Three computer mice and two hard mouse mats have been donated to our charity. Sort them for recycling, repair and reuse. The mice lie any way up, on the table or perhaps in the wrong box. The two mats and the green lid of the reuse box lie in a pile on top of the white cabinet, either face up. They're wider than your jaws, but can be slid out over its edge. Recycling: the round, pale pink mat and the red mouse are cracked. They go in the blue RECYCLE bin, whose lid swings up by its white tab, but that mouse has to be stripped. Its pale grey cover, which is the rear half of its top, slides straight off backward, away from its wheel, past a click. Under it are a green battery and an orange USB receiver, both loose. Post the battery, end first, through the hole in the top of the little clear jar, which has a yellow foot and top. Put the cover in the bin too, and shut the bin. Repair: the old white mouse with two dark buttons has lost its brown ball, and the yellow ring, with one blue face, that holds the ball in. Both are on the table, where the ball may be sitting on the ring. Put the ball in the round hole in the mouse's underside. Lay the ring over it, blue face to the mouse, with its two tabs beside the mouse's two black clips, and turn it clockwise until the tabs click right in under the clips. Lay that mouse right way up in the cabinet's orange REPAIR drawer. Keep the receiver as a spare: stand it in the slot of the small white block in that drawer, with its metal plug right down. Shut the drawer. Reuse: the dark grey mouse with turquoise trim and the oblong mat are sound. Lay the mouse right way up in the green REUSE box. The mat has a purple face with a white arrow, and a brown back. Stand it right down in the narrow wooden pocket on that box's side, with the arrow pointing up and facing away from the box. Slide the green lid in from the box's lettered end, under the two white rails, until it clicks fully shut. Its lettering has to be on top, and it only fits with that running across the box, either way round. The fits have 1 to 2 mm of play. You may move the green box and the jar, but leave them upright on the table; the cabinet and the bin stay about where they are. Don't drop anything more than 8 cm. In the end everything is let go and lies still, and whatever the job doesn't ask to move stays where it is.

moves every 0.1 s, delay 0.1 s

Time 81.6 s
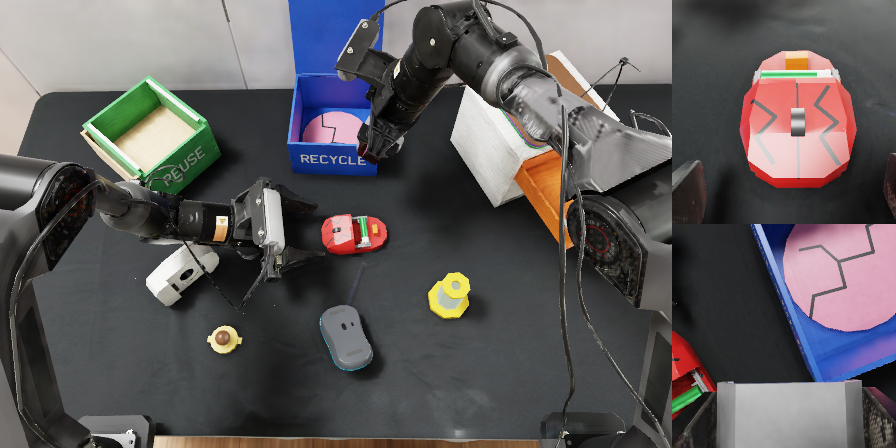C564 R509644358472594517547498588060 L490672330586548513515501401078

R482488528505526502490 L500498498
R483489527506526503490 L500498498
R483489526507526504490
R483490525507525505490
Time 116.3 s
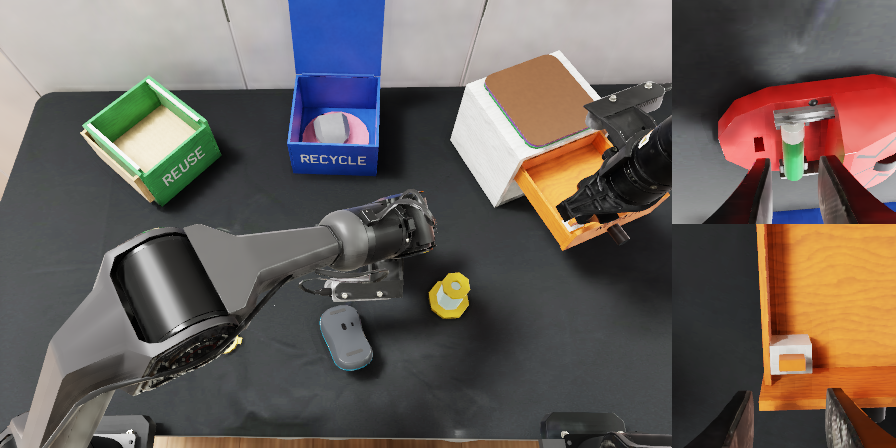C564 R578639322495599512592500539031 L509670329487589543401489491020

L499506503
L498506502
L497507501
L497507501
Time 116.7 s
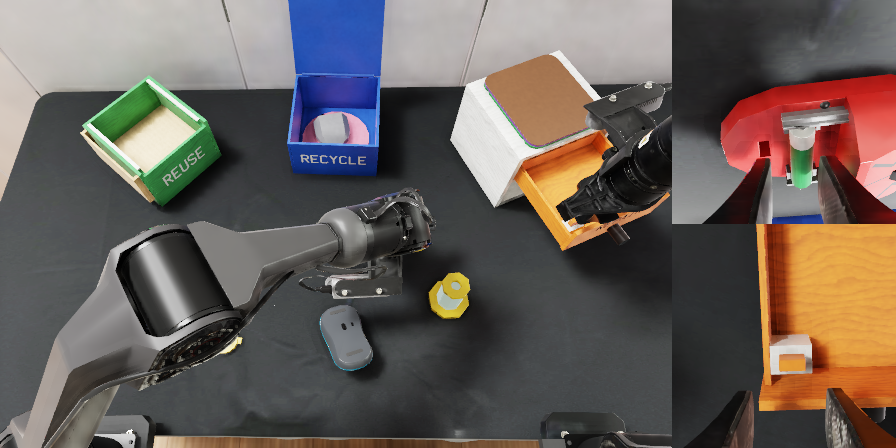C564 R578639322495599512592500539031 L509672331488589543401491491020

L496509501
L496509502
L497508501
L497506500
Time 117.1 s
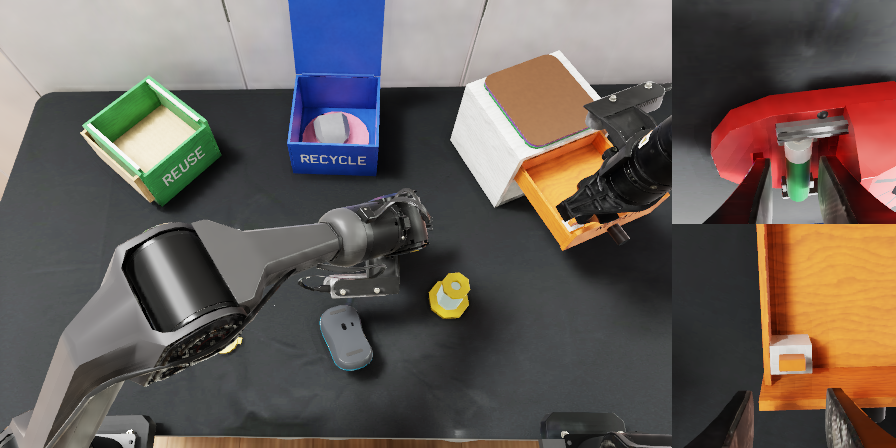C564 R578639322495599512592500539031 L508674332488589543401491491020

L498504499
L497504499
L497504498
L497504498
L497504498
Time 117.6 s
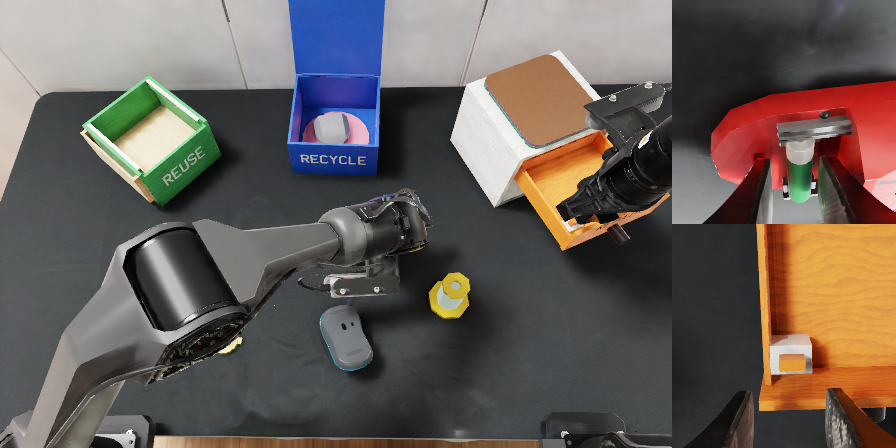C564 R578639322495599512592500539031 L508674332488589543401491491020

L497504499
L497504499
L498503498
L498503499
L498503499
L498503499
L498503499
L498503499
L498502499
L498502499
L498502499
L499502499
L499502499
L499502499
L499502499
L499502499
L499502499500500500495
L499502499500500500495
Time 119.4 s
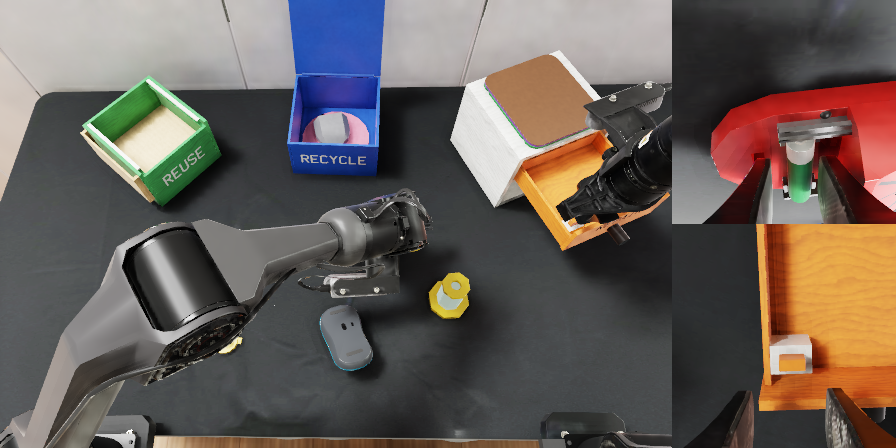C564 R578639322495599512592500539031 L509675332488589544401492491019

L499502499500500501492
L498502499499500501492
L499502499499500501494
L500502499499500501495
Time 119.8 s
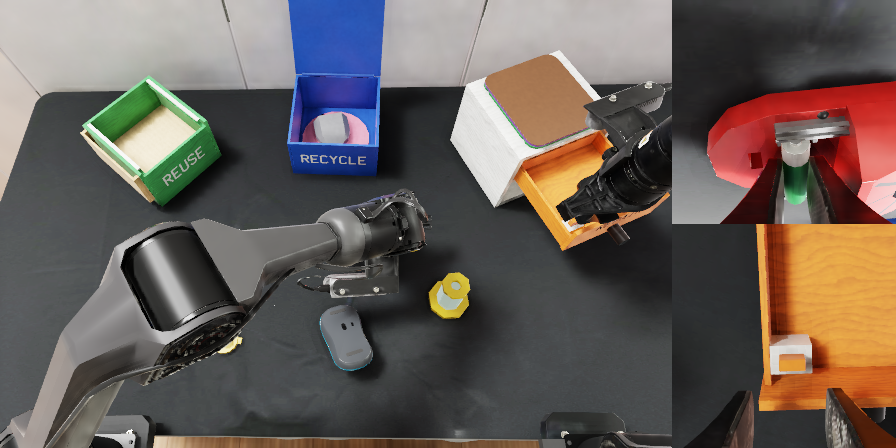C564 R578639322495599512592500539031 L508675332489589544401492490010

L500501499500501501495
L500501499500500501495
L500501499500500501505
hold
hold
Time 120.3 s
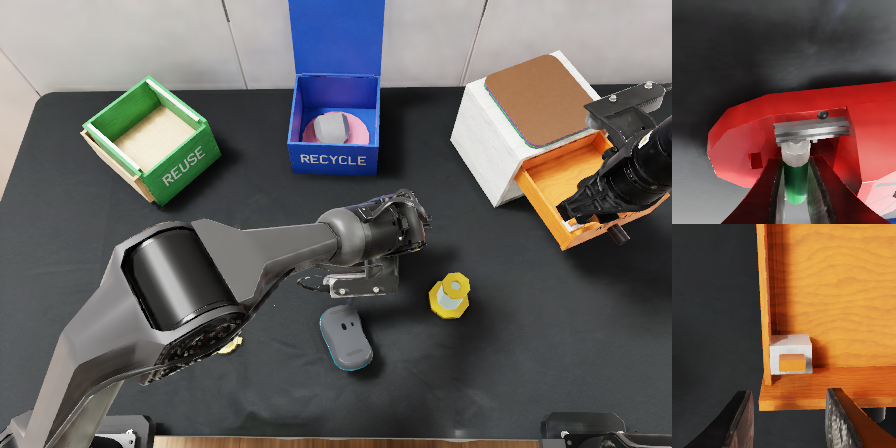C564 R578639322495599512592500539031 L508675332489589544401492491010

hold
L500497499
L500493499
L499486500
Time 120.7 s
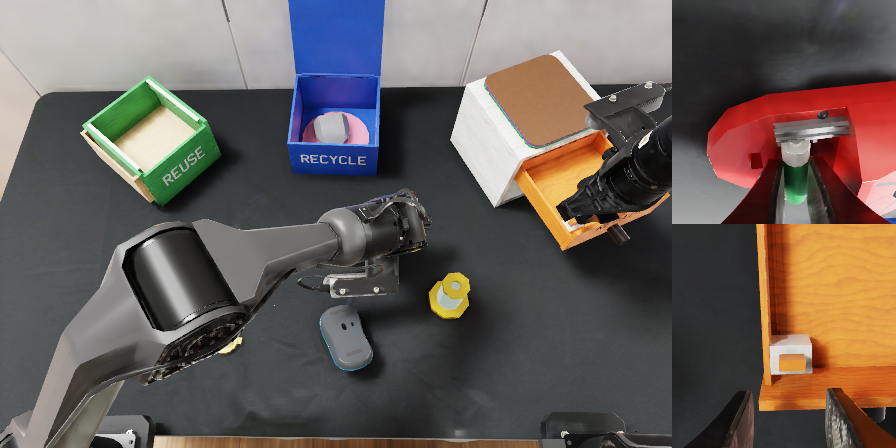C564 R578639322495599512592500539031 L508675332488589544401491491010

L499480500
L500468499501498496500
L503456499503496492500
L507453499506492485500
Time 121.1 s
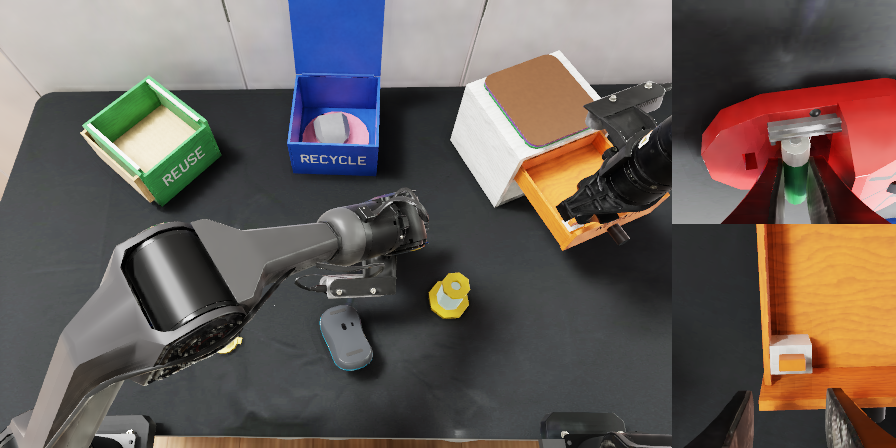C564 R578639322495599512592500539031 L506673330486590541401489490010

L510454499509490480500
L513461498509488476500
L517465498510489473500
L519467498509489471500
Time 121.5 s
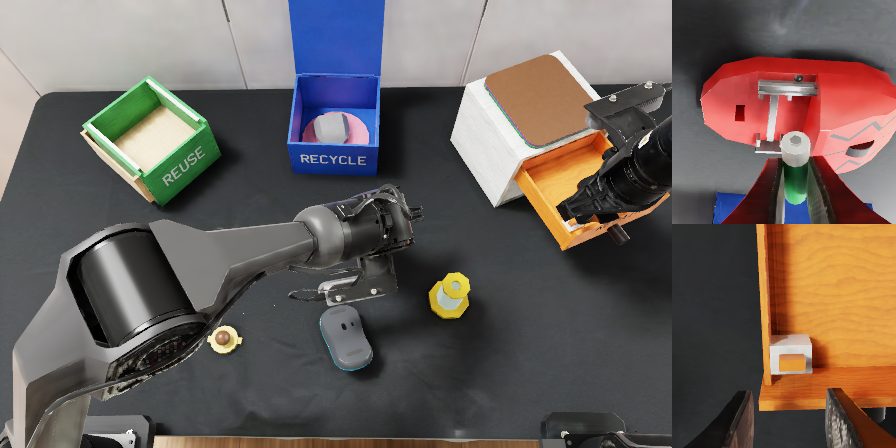C564 R578639322495599512592500539031 L505666328493589545403505475010

L519468497508490471500
L519469497506490471500
L519470496505490471500
L519470496504491470500
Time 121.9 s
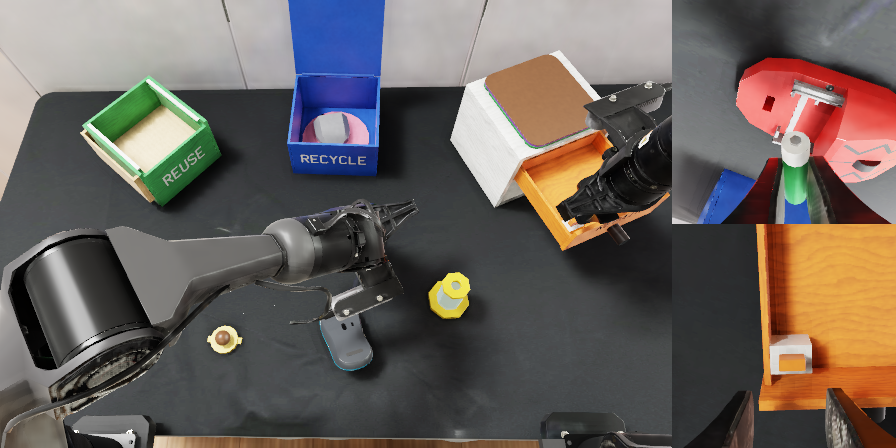C564 R578639322495599512592500539031 L507664326508587548412528463010

L518471495502491470500
L518470495500491470500
L518470495499491470500
L517471496497491470500
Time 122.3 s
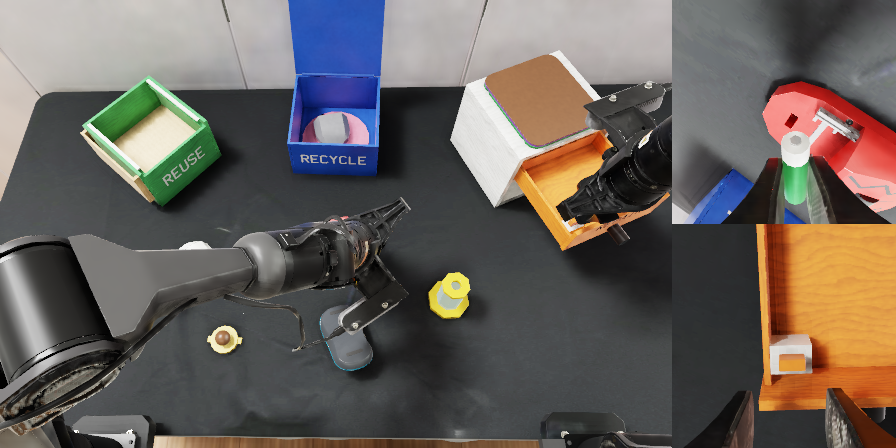C564 R578639322495599512592500539031 L509663322523584549426548452010

L517471495496492470500
L516471494494493471500
L516470493493493471500
L516470492492493472500
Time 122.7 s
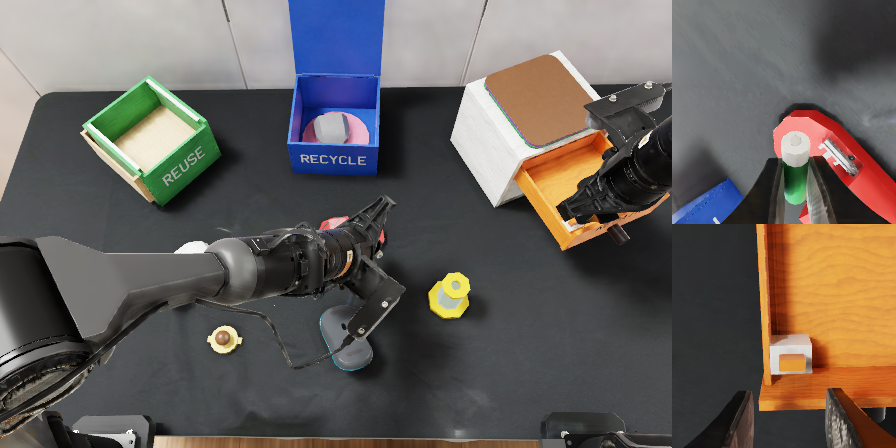C564 R578639322495599512592500539031 L510662319538581545444559441010

L516470491490492472500
L516470491488493473500
L515470491487493474500
L515470490486494475500
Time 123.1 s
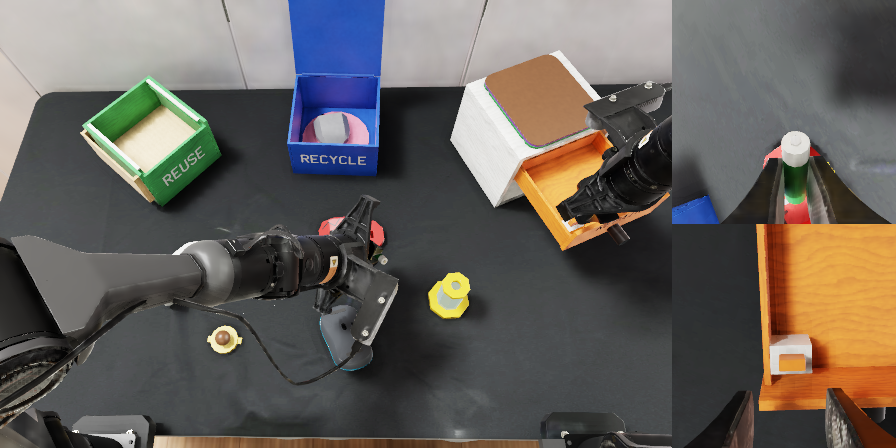C564 R578639322495599512592500539031 L511662316550578539463560429010

L515471489485495476500
L514471488484495477500
L514471488483496478500
L514472488483497479500
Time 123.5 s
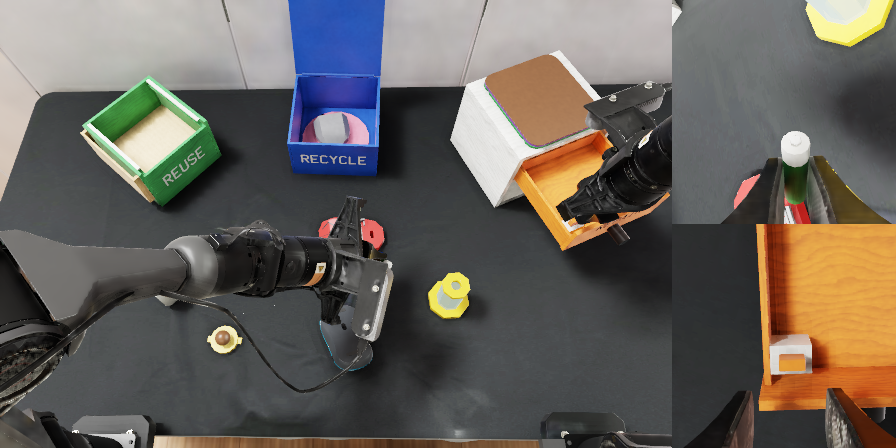C564 R578639322495599512592500539031 L513661312561573529480550416010

L514472487482497480500
L514474487481497481500
L513476486480497483500
L513478486479498484500
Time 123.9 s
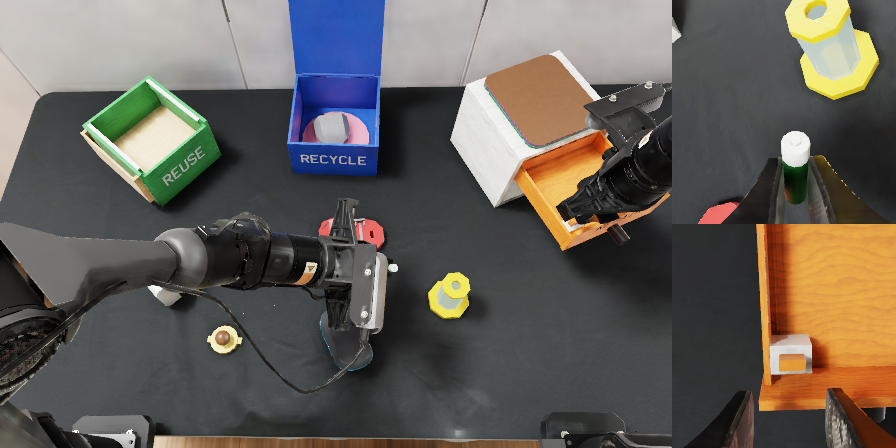C564 R578639322495599512592500539031 L515658308572567517494530405010

L514479485479498485500
L517479487480499486500
L519478489481500487500
L523478494488501489500
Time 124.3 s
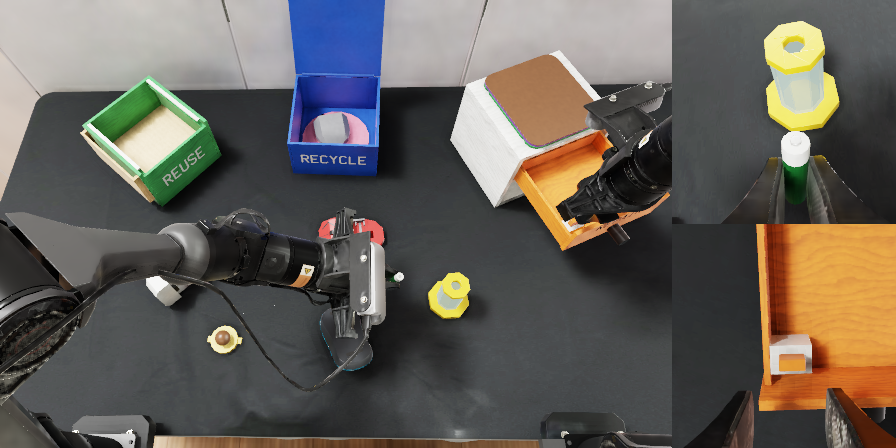C564 R578639322495599512592500539031 L517659304577563506500509400010

L524478497494501491500
L522479499498501493500
L521479499500502493500
L520478500501502493500
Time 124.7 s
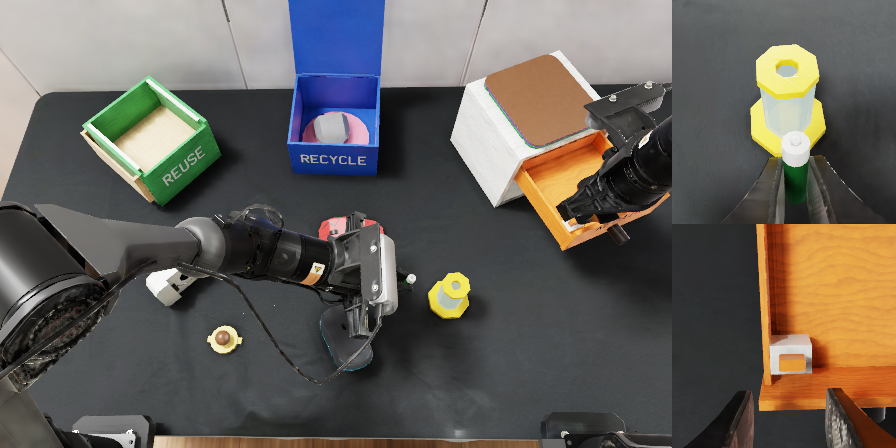C564 R578639322495599512592500539031 L521659304579561501502499400010

L519478501501501494500
L519478501501501494500
L519478501501501494500
L517479502502501494500
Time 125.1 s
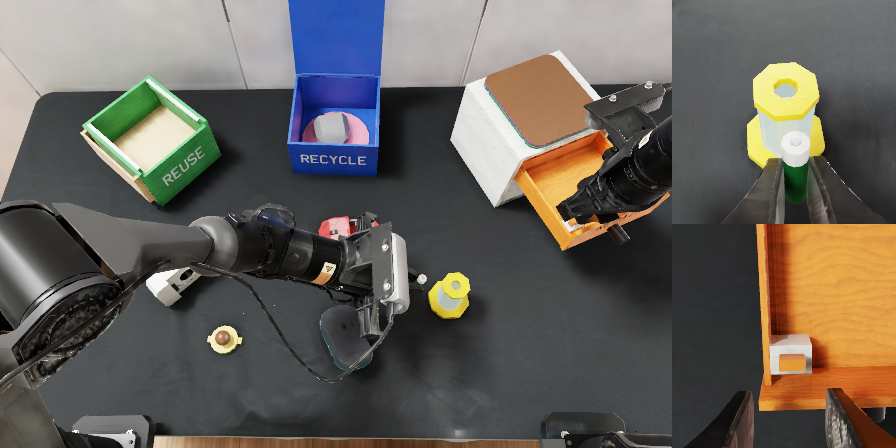C564 R578639322495599512592500539031 L525660303580560499501498400010

L513479502502501495500
L510479502502500495500
L509478502502500495500
L509478501503501495500
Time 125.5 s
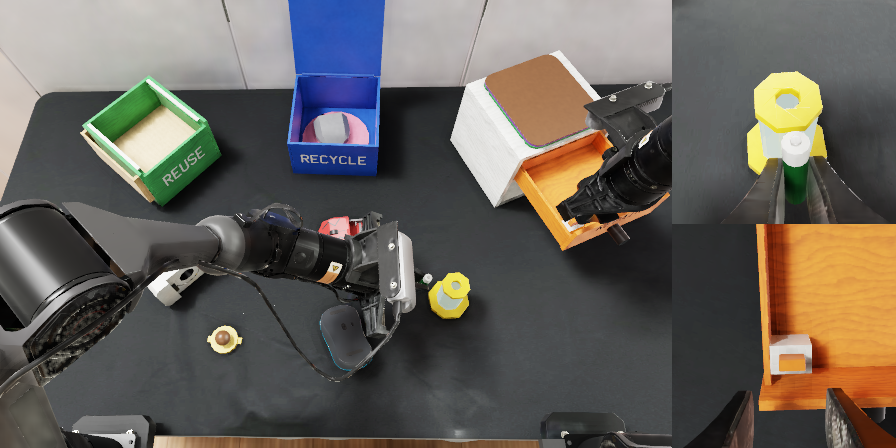C564 R578639322495599512592500539031 L526660304580560499501497400010

L509478501503501495500
L507480501502501495500
L505484500501500496500
L503489500
